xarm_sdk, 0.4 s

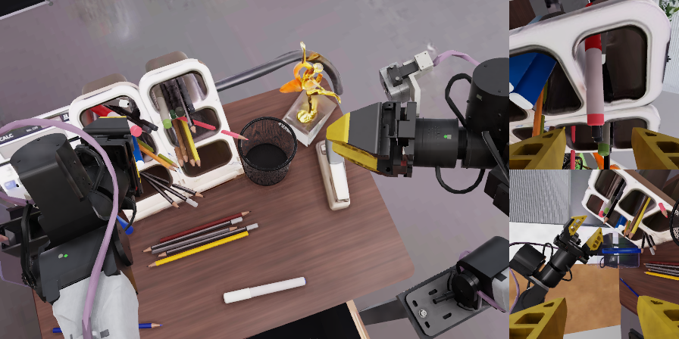R 239 -82 254, 55 79 -26, -2 -30 -95, 49. L 383 164 190, 72 -37 -58, 54 -22 81, 45. Camera 72 113 793, 31 -15 -94, -43 -90 0
right.set_servo_cartesian([239.4, -82.0, 254.5, -105.5, -8.7, -32.3])
right.set_gripper_position(443)
left.set_servo_cartesian([382.6, 163.8, 189.7, 125.5, 2.5, 64.4])
left.set_gripper_position(406)

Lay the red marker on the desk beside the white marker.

right.set_servo_cartesian([238.6, -82.2, 252.5, -105.8, -8.5, -32.1])
right.set_gripper_position(452)
left.set_servo_cartesian([397.8, 155.8, 180.2, 125.6, 2.6, 64.4])
left.set_gripper_position(395)
